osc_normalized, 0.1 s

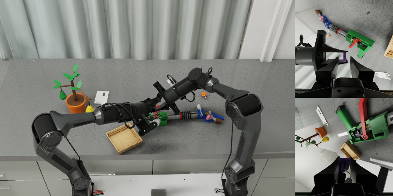R 257 9 127, -8 77 -63, -46 -59 -66, 24. L 232 31 142, 68 -43 -59, -7 77 -64, 29. Camera -653 64 1065, 71 -2 -70, -2 -100 0

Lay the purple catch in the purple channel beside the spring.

[0.000, 0.000, 0.000, 0.000, 0.000, 0.000, 1.00, 0.000, 0.000, 0.000, 0.000, 0.000, 0.000, 0.51]
